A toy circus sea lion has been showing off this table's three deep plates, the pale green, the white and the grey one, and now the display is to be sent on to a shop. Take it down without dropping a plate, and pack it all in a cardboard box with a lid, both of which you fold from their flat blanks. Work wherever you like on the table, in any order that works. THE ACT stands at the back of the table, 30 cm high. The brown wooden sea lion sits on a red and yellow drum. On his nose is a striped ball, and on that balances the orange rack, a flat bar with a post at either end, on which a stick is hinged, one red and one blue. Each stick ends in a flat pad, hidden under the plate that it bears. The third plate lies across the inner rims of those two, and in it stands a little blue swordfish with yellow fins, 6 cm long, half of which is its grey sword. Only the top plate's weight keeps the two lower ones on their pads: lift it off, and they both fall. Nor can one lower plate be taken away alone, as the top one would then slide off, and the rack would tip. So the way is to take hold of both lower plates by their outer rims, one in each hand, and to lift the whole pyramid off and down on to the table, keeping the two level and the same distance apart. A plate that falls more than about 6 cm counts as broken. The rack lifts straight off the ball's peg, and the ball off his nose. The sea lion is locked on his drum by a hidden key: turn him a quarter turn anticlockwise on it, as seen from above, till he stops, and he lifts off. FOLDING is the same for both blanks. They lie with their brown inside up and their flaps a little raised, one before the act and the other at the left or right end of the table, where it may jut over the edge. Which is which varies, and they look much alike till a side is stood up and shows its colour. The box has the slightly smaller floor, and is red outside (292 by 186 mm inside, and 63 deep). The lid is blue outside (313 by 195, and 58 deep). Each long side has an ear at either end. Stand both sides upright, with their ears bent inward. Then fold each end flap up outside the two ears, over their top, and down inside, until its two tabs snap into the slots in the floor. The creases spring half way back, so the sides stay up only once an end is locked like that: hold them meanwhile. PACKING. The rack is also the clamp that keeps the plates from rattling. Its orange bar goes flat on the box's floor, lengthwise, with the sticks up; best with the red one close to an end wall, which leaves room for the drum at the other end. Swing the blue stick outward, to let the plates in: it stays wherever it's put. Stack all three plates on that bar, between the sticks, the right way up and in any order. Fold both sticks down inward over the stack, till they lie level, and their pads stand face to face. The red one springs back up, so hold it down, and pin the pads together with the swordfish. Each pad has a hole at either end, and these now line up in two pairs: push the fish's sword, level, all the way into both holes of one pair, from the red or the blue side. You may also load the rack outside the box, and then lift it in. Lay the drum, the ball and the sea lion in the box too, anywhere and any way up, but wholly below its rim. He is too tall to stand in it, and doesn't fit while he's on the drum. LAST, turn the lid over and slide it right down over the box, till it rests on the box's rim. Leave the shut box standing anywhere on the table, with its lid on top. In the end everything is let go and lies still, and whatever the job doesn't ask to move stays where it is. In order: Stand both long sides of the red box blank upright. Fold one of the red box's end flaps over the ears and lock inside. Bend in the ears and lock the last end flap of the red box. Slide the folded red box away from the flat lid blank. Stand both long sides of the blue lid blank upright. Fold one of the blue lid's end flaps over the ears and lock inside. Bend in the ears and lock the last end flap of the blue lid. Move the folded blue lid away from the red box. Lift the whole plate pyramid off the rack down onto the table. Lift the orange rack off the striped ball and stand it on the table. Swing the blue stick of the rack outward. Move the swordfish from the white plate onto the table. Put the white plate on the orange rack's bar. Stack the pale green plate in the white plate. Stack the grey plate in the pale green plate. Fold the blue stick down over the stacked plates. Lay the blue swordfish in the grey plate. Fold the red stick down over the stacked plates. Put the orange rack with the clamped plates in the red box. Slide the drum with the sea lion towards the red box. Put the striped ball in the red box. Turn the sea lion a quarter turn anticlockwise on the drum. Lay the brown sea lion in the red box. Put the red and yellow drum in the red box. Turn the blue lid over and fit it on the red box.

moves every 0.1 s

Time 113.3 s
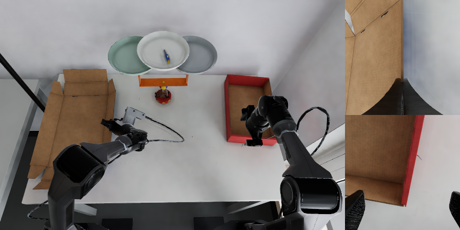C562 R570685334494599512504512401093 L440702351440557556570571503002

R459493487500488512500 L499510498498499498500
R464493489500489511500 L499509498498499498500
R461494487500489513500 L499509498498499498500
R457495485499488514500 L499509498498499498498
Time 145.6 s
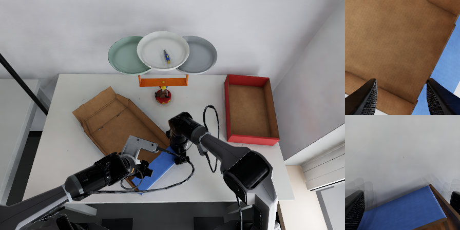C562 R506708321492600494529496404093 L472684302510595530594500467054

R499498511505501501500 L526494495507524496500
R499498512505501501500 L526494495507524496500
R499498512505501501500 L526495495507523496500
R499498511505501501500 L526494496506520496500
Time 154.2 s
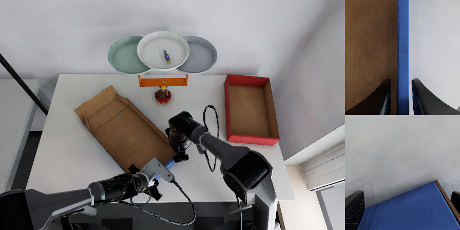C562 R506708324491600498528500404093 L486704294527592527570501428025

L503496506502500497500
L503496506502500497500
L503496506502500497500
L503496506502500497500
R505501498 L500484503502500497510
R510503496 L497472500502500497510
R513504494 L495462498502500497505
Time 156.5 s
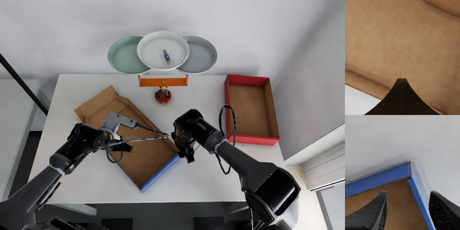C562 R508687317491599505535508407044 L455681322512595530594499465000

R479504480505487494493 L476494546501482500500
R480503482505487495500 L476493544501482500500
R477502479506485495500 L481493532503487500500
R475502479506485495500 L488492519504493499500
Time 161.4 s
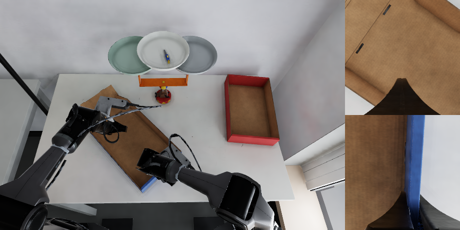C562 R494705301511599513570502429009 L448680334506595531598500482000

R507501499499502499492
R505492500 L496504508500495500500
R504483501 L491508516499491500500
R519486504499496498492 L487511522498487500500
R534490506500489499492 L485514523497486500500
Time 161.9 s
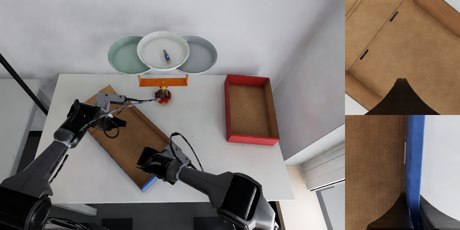C562 R494703302511599513571501430009 L446681338504595532599500489000

R535494506500489499492 L488512517497489500500
R536495510501486500492 L490508513498492500500
R538496514501484500492 L491505511498493501500
R530496511501487500492 L493503507498495501500
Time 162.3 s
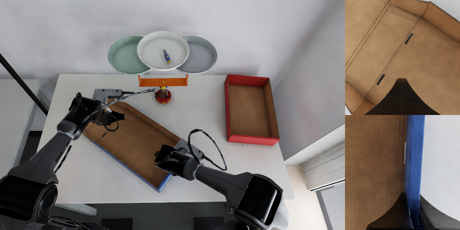C562 R506703304510598514582500442009 L443683343501595531600500499000

R531497513501486500492 L495503503498497501500
R533497514501484501492 L496504498
R538498517501480501492 L497504497
R538499519501478500492 L497504496497499500500
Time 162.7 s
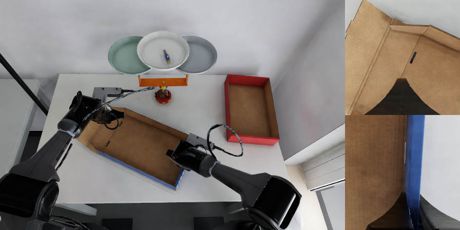C562 R518702309507599515592499461009 L443683345500595532600500500000

R536500520501478500492 L497504496
R534501520501478500492 L497504496
R522500514501485501492 L497504496
R518500513501487502492 L498504496
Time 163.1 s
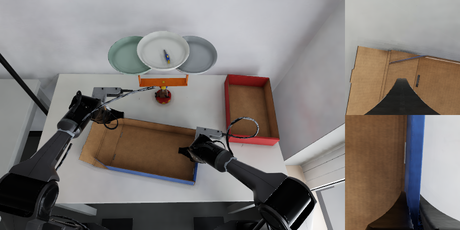C562 R528702315505598517599498484009 L442683345500595531600500501000

R516501512500488502492 L498503496
R516501513500488502492 L499503497
R513501511500489502492 L499503497
R511501509501491502492 L499503497
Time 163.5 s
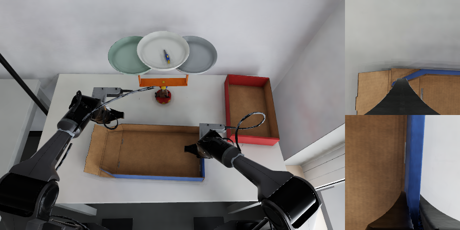C562 R533703319502599517600498498009 L442683345500595531600500501000

R507500505501495502492 L499503497
R504503502 L499503497
R502507500 L499502497
R501509499 L499501498
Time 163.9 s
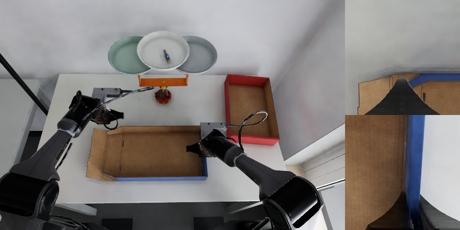C562 R534703320501598518600499502009 L442684344499595530600500501000

R501510499
R502512499
R502511499
R502510499
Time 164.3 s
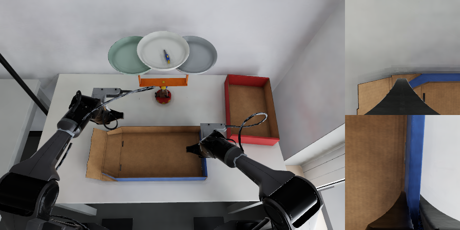C562 R534704320500598519600500502009 L442684344499596530600500501000

R502509498
R502509498
R502509499
R502509499
R502508499
R502509498
R502509498
R502509499
R502509499
R502509498
R502509498
R502509499
R502509498 L500513502
R502509498 L500526504
R502508499 L499536507
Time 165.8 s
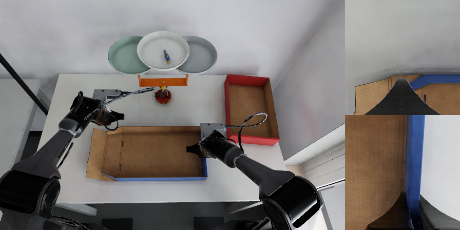C562 R534704320500598519600500502009 L442688345499596528600500502000

R502509499 L498539509
R502509498 L498537510502499500500
R502509498 L498535511
R502509499 L500522498
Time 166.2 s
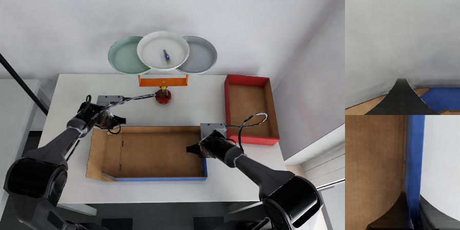C562 R534704320500598519600500502009 L441699347499596528600500502000

R502508499 L500509485
R502509498 L500501479
R502509498 L502497479
R502509498 L506498480
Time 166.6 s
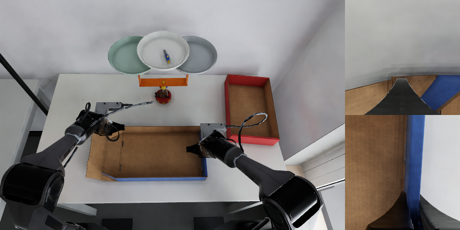C562 R534704320500598519600500502009 L440702340499596528600500503000

R502509499 L509500479
R502508499 L512501481
R502508499 L513501482
R502508499 L514501486
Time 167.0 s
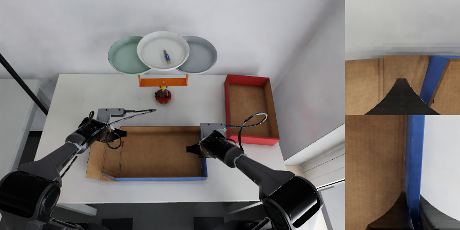C562 R534705320500598519600500502009 L443702334499596529600501503000

R502508498 L514500489
R502508499 L501483493
R502508498 L489466496
R502508498 L487458484
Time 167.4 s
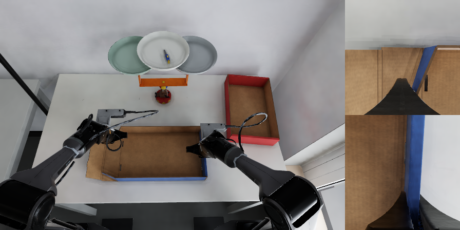C562 R534705320500598519600500502009 L444698332499595530600500503000

R502508498 L491457472
R502508499 L495474461
R502508498 L497491456
R502507498 L498505456497500501500
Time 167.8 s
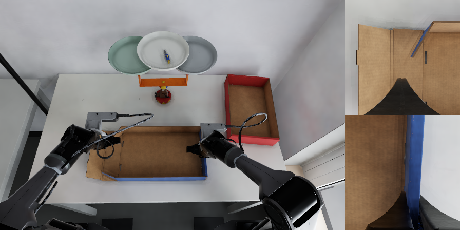C562 R534705320499598519600500502009 L442686321500595532600499503000

R502507498 L498508456497500501500
R502507498 L498508456
R502507498 L498508459
R502507498 L497508458
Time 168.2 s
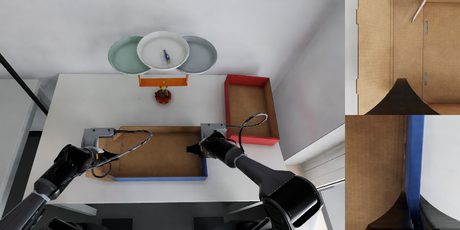C562 R534705320499598519600501502009 L442686307501595532600498503000

R501506498 L497508457497500502500
R501506498 L496508460497500502500
R501506498 L495513460497500503500
R502506498 L495516459497500503500
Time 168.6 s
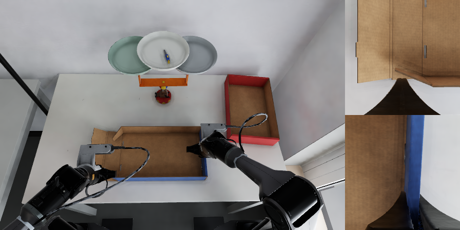C562 R534705320499598519600501502009 L442686294502595532600497502000

R502506498 L494516469497500504500
R501506498 L494527481497499504500
R501506498 L495539489497499504500
R502506498 L496545493498500504500
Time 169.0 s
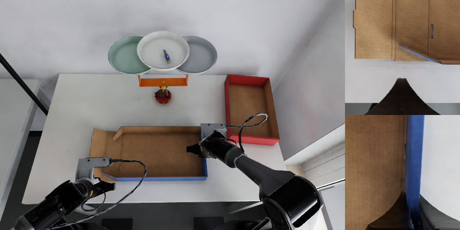C562 R534705320499598519600501502009 L441693287502595532600497504000

R502506498 L498541497498501504500
R502506498 L498536499498501504500
R502506498 L500524511499502504500
R501506498 L502514521499502504500
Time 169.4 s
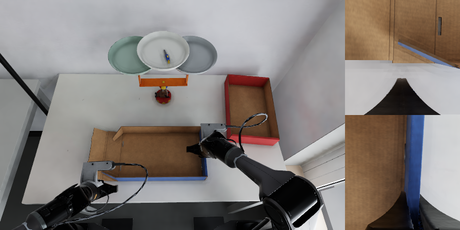C562 R534705320499598519600501502009 L441701288502595532600497505000

R501506498 L501508525499502504500
R502506498 L501506524499502503500
R502506498 L504506521498502503500
R501506498 L506506520498502502500
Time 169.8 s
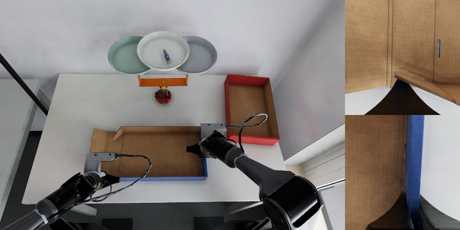C562 R534705320499598519600501502009 L442701295500595533600498504000

R502506498 L509506519498502502500
R501506498 L511506518498501502500
R501506498 L512506515
R502506498 L512505512
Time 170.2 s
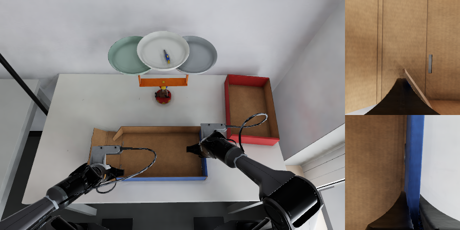C562 R534705320499598519600501502009 L445702301499595531600499504000

R502506498 L499488508
R502506498 L487471505
R501506498 L484464502494504499500
R501506498 L487464500488506496500
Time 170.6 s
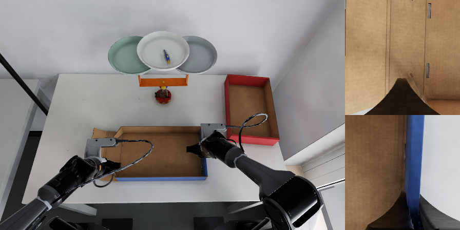C562 R534705320499598519600501502009 L443693304501595532600498504000

R502506498 L490474500487508493500
R502506498 L490482501488509492500
R501506498 L487491504490508491500
R501506498 L486496506491507490500
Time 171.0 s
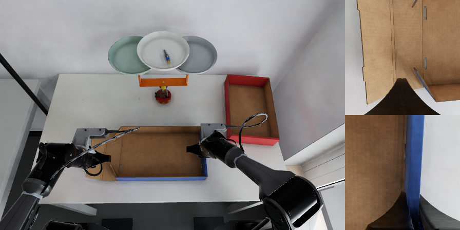C562 R534705320499598519600501502009 L438684305513597521599488497000

R502506498 L484502508493507488500
R502506498 L484505509494507487500
R502506498 L483506510496506485500
R502506498 L485505510497505485500
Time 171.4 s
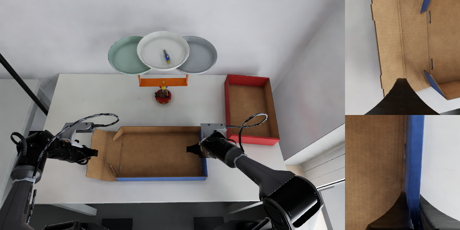C562 R534705320499598519600501502009 L430683309525595518597476492000

R502506498 L490504508497504486500
R501506498 L494505507498504487500
R501506498 L497505505499503488500
R502506498 L499505505499502489500
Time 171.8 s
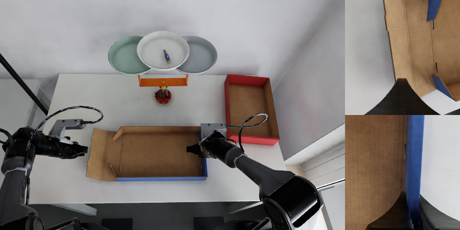C562 R534705320499598519600501502009 L425684312533593519594469488000

R502506498 L501504504499501489500
R502506498 L502504503499501489500
R502506498 L502504503499501489500
R501506498 L503503503499501489500
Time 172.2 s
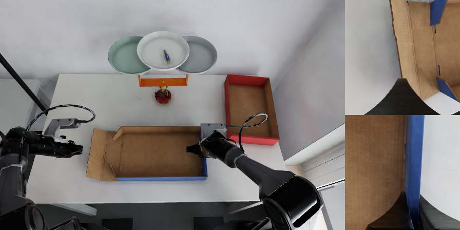C562 R534705320499598519600501502009 L422685314537591521593465487000

R501506498 L504502503499501490500
R502506498 L507502501498501491500
R502506498 L510501500498501491500
R501506498 L511501499497500492500
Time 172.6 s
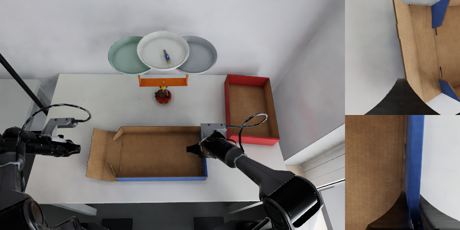C562 R534705320499598519600501502009 L420685315539590521592464485000

R502506498 L511501498497500492500
R502506498 L511501498497500492500
R501506498 L511501498497500492500
R501506498 L511501498497500492500
R502506498 L512501498497500492500
R502506498 L512501498497500492500
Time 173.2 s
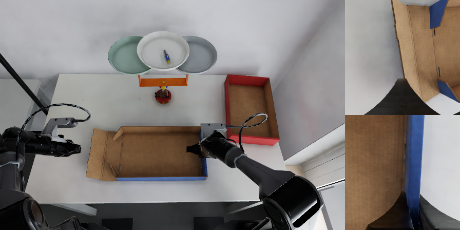C562 R534705320499598519600501502009 L421685315540589521591462486000

R502506498 L510501498497500494500
R501506498 L508501498497500495500
R502506498 L508502498497500495500
R502506498 L508501498497500495500
R501506498 L508501498497500495500
R501506498 L508501498498500495500
R502506498 L508501498498500495500
R502506498 L508501498497500495500
R502506498 L508501498497500495500
R501506498 L508501498498500495500
R502506498 L508501498498500495500
R502506498 L501514502502500490500
R501506498 L495526507507500486500
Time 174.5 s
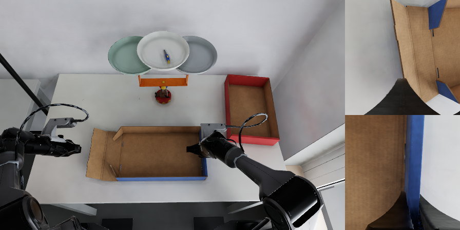C562 R534705320499598519600501502009 L421686315542588522591460485000

R501506498 L496526506507500487500
R502506498 L502531504507499490500
R502506498 L508536501506498492500
R502506498 L511534498505499492500
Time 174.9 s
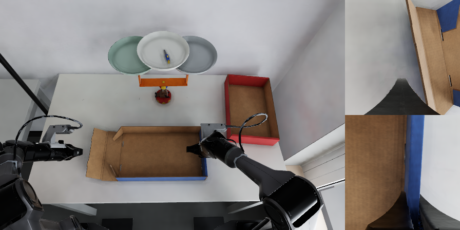C562 R534705320499598519600501502009 L419698317550582530587454481000

R501506498 L511529498502499493500
R501506498 L511524498501499494500
R502506498 L517519498500500495514
R502506498 L523515498499501495506
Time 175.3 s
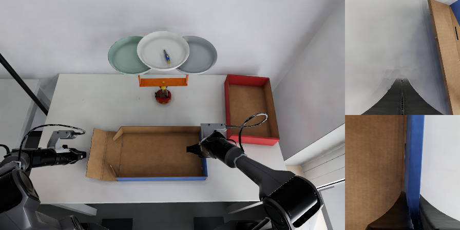C562 R534705320499598519600501502009 L419705317549580533587454481005

R501506498 L533508497499501494500
R501506498 L540503497498501494500
R502506498 L535490497499502491500
R502506498 L526478498500502489500
